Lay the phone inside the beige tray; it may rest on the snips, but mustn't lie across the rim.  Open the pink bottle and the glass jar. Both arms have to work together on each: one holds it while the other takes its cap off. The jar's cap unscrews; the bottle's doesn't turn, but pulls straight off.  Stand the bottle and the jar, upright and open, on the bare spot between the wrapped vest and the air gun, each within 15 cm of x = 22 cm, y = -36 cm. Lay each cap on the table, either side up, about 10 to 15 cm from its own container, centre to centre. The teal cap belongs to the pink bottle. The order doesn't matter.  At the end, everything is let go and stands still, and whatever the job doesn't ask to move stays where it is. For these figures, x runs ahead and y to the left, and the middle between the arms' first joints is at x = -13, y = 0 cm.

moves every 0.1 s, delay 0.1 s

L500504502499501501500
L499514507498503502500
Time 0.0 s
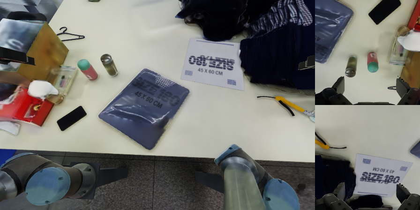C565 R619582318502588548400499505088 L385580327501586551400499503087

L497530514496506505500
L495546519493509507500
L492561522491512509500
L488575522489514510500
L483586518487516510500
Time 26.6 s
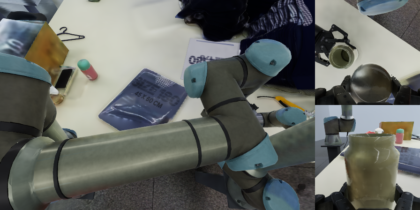C565 R571673302403526504504500600073 L555629297500600500414500449069

L491602498500472501490
L482603496500471500490
L476594495500472500490
L475574495500477500490
L482548496499485500490
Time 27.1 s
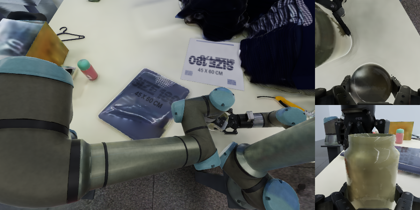C565 R571673302403526504504500600073 L549675296500600500445500417069

L490521498500494500490
L497506499
hold
hold
hold
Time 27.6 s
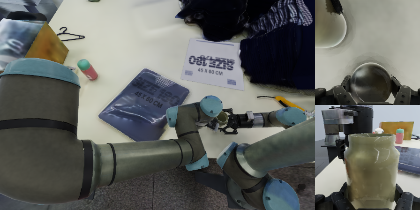C565 R571673302403526504504500600073 L545684296500600500453500412069

hold
L500505499
R500501500 L501510499
R500502500 L500511500
R500502500 L500508500
L499504500
L500503500
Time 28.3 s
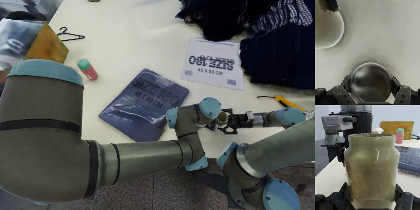C565 R571673303403526504504499600073 L545687295500600500452500412069

L500502500
hold
R500500500500500500515 L500501500500500500519
R500500500500500500515 L500501500500500500519
R505495500500500500515 L500489500500500500519
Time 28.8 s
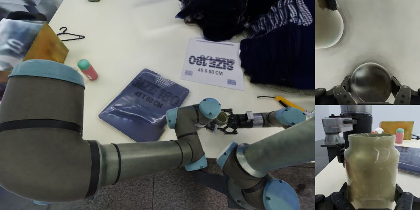C565 R571673302403526504504500600076 L545687295500600500452500412071

R510489500500500500510 L500478500500500500514
R520479500 L500458500
R525472500 L501447500
R529468500 L501439500
R528469500 L501440500
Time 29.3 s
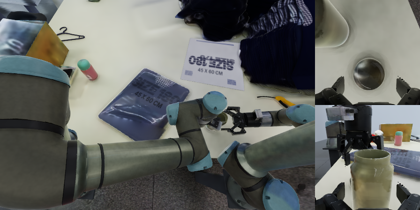C565 R578665302403525504504500600088 L545673295499600500452500412088

R528469500 L501440500
R528469500 L501440500
R519480500 L501460500
R509492500 L500482500
hold
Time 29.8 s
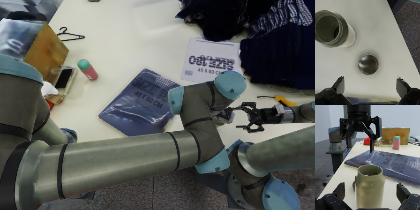C565 R588653302403525504504500600088 L545650295500600500452500412088

hold
R502504509
R505516530
R506533557
R502547574
R494550573
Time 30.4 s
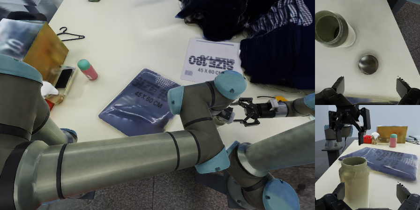C565 R590661315403526504504499600088 L545650295500600500452500412088

R491538552
R494519525
R498505506
hold
hold
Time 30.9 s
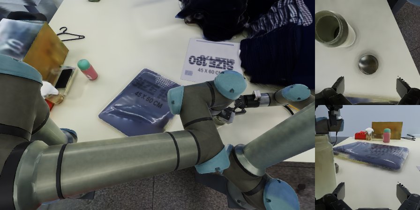C565 R588673331403526504504500600088 L545650295500600500452500412088

hold
L499500503
L495500511
L489500524500502500500
L483500538500503500500
L476500549499505500500
L469500559499505500500
L461500567499506500500
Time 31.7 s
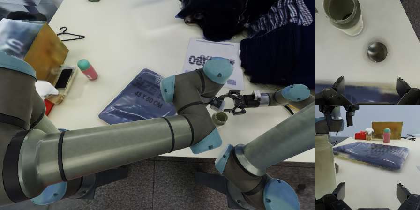C565 R588673331403526504504500600088 L538650310500600500449500414088

L452500573500507500500
L444500578500508500500
L435500580500508500500
L426500581500509500500
L417500579500509500500
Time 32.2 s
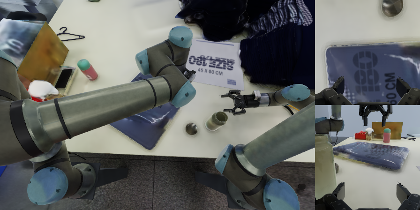C565 R588673331403526504504500600088 L514649344500600500439500421088

L409500576500510500500
L403500571500509500500
L397500565499510500500
L393500558499510500500
L390500550499510500500
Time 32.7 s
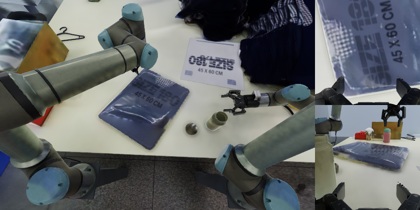C565 R588673331403526504504500600088 L471649377500600500427500431088

L389500541500509500500
L390500533500509500500
L393500525500509500500
L398500519500508500500
L404500512500507500500
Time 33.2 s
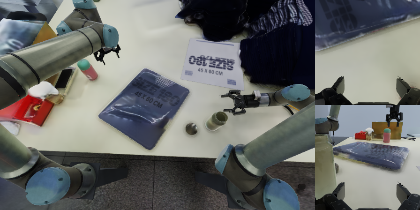C565 R588673331403526504504500600088 L422649393500600500418500443088

L413500506500507500500
L423500502500506500500
L435501499500505500500
L447501498500504500500
L461501498500503500500
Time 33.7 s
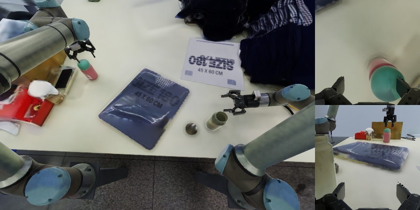C565 R588673331403526504504500600088 L388648395500600500413500451088

L476501498
L490500500
L497500500
hold
hold
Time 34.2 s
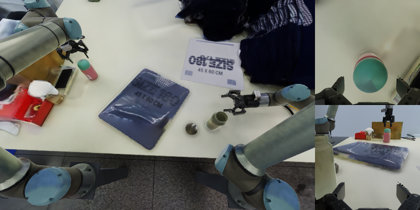C565 R588673331403526504504500600088 L378648395500600500412500453088

hold
L499506499
L500511499
L500516499
L500517499
L500518499
L500518499
L500518500
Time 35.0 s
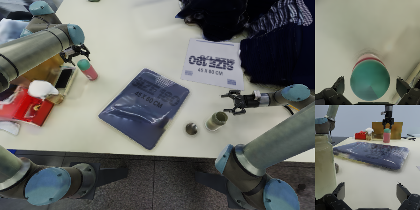C565 R588673331403526504504500600088 L378655394500600500412500453088

L500513500
L500509500
L500507500
L500506500
L500504500
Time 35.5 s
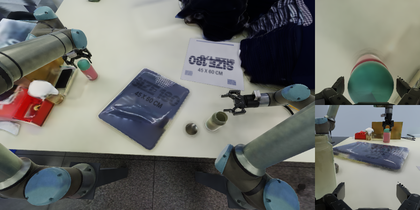C565 R588673331403526504504500600088 L378659395500600500412500453088

L500502499
hold
hold
hold
L500500500500501500460
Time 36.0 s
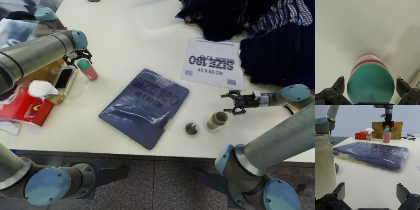C565 R588673331403526504504500600088 L378660394500600500412500453088

L500500500500501500460
L500499500500500500460
L500499500500500500468
L500492500500500500468
L500484500500500500468
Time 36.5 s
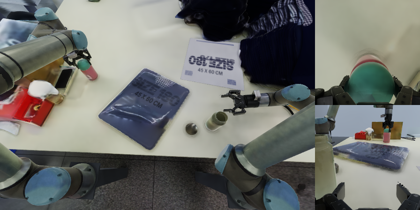C565 R588673331403526504504500600088 L378660394500600500412500453072

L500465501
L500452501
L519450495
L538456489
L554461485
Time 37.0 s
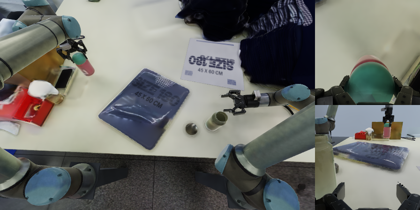C565 R588673331403526504504500600088 L381645393500600500412500453072

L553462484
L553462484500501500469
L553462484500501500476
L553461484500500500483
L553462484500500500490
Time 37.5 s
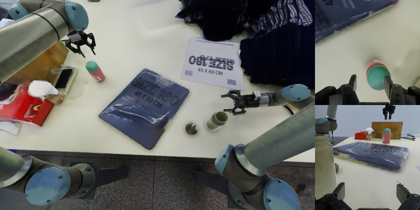C565 R588673331403526504504500600088 L405628386500600499411500453046

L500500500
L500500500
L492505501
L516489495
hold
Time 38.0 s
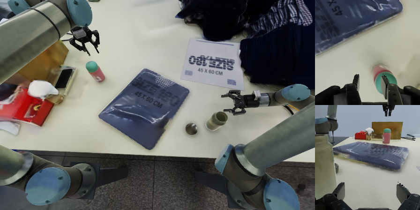C565 R588673331403526504504500600088 L412624383500600499411500453040

hold
L500497500500499500540
L500497500500499500540
L500497500500500500540
L500499500500500500536
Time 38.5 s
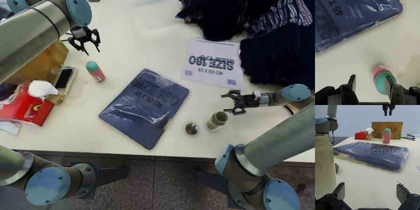C565 R588673331403526504504500600088 L412623383500600499412500453058

L500499500500500500524
L500499500500500500511
hold
hold
L495507504500501500500
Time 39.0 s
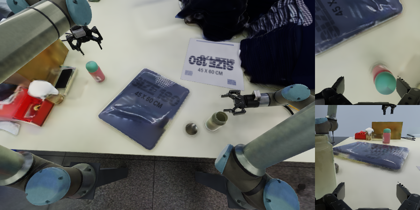C565 R588673331403526504504500600088 L412623383500600499412500453088

L480526511500505500500
L462551517500510500500
L449567517500513500500
L449566513500513500500
L463547507500509500500
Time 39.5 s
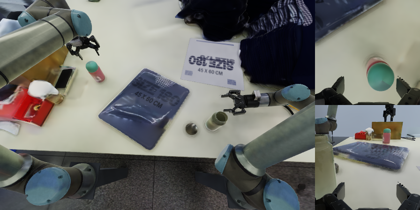C565 R588673331403526504504500600088 L399640389500600500407500464088

L482524503500504500500
L496507500
L500503500
L500502499
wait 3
L500506499
L500511499
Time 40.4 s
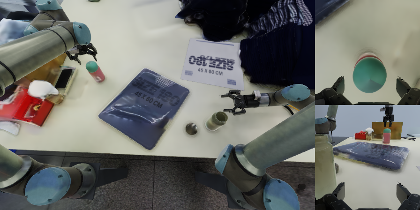C565 R588673331403526504504500600088 L392649390500600500405500469088

L500516499
L500516499
L500517500
L500516500
L500517500
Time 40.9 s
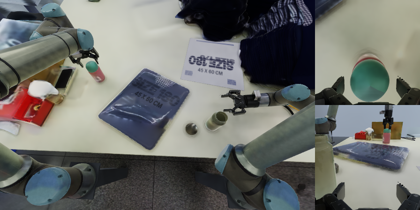C565 R588673331403526504504500600088 L392655390500600500405500469088

L500512500
L500509500
L500505500
L500504500
L500503500
